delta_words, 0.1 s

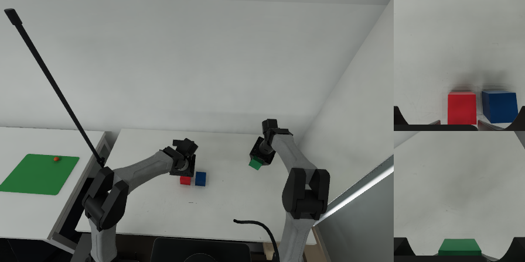R 303 748 519, 7 93 35, 85 13 -51, 45. L -49 771 456, 8 87 49, 99 -3 -11, 56. Camera 853, 1 72 69, 100 -2 0

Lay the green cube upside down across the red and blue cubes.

R left 36 up 11 near 17 tipnear 6 tipleft 8 close 45 L right 1 up 30 near 3 tipaway 5 tipright 9 open 18
